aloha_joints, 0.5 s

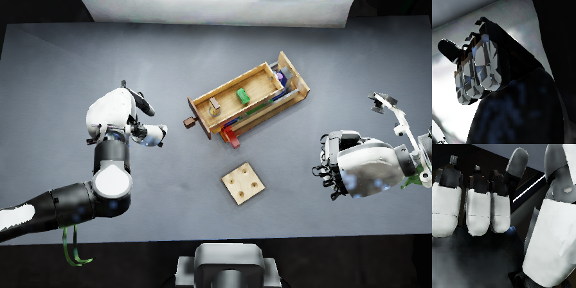R joints -19 -31 58 71 -78 141, 341 -205 210, 18 8 -98, 43 -90 1, 23, tips 38 97 69, 40 49 75, 25 72 4, 39 72 -9, 55 69 -26. L joints 26 -52 34 84 71 -73, 422 149 164, 43 -76 -49, 87 50 -2, 29, tips 30 -97 70, 31 -44 69, 17 -69 6, 32 -69 -7, 46 -70 -20. Camera 155 8 867, 29 2 -96, 0 -100 -2
[0.457, -0.914, 0.585, 1.462, 1.242, -1.276, 0.29, 0.030, -0.097, 0.070, 0.031, -0.044, 0.069, 0.017, -0.069, 0.006, 0.032, -0.069, -0.007, 0.046, -0.070, -0.020, -0.325, -0.539, 1.020, 1.244, -1.367, 2.464, 0.23, 0.038, 0.097, 0.069, 0.040, 0.049, 0.075, 0.025, 0.072, 0.004, 0.039, 0.072, -0.009, 0.055, 0.069, -0.026]

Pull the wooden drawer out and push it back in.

[0.451, -0.819, 0.550, 1.455, 1.179, -1.263, 0.36, 0.030, -0.096, 0.069, 0.031, -0.045, 0.069, 0.017, -0.069, 0.006, 0.032, -0.069, -0.007, 0.046, -0.070, -0.020, -0.325, -0.539, 1.020, 1.244, -1.367, 2.464, 0.30, 0.038, 0.096, 0.069, 0.040, 0.049, 0.075, 0.025, 0.072, 0.004, 0.039, 0.072, -0.009, 0.054, 0.069, -0.026]
